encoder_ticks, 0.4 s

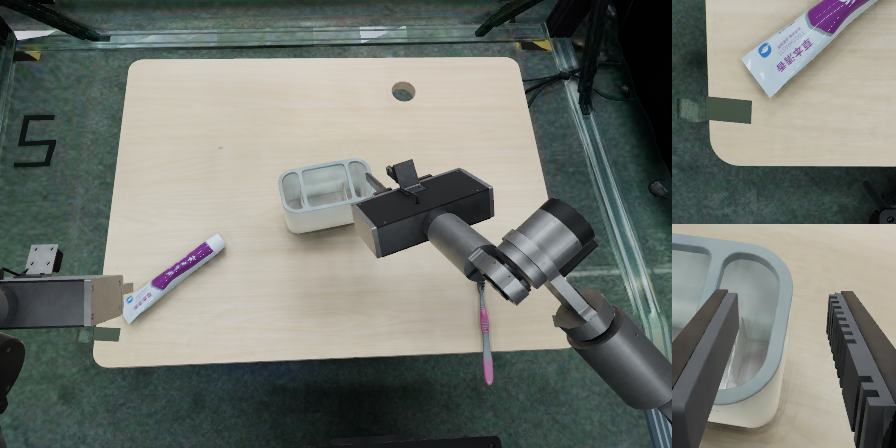R joints 144 -103 -132 -63 6 68 29, 565 16 159, 70 24 -67, 31 -95 -1, 27. L joints -109 -83 106 -134 -9 133 -22, 395 406 209, 30 1 -95, -1 -100 -1, 92. Camera 246 129 807, 35 -6 -93, -5 -100 4
3682,878,543,1330,2114,2817,2380,27,802,1103,3259,526,1944,3565,1800,92

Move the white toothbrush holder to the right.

3699,826,535,1431,2042,2792,2464,24,800,1104,3256,528,1942,3565,1802,92
